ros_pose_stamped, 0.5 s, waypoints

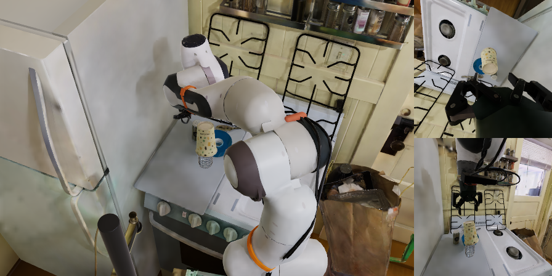R 494 285 263, 12 -4 -99, -15 99 -6, 86. Camera -464 80 1262, 65 13 -75, 20 -98 0
pose: {position: {x: 0.4938, y: 0.2847, z: 0.2632}, orientation: {x: -0.078, y: 0.995, z: -0.026, w: 0.059}}
gripper: {position: 0.0864}

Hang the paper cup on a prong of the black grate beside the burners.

pose: {position: {x: 0.4888, y: 0.2751, z: 0.1798}, orientation: {x: -0.073, y: 0.997, z: -0.021, w: 0.015}}
gripper: {position: 0.0648}
